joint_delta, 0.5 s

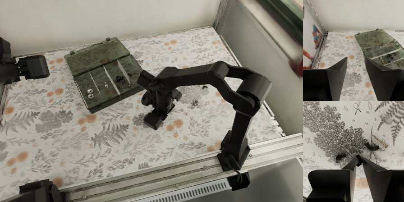R joints 39 103 60 -47 0 -3, 232 -121 13, 0 0 -100, 66 -75 0, 10. L joints -1 71 74 -46 0 0, 352 300 282, 74 -1 -67, -2 -100 -1, 35. Camera -119 7 716, 52 -12 -84, -23 -97 0

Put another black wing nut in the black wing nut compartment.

R473503627407497519490 L500500500500500500499
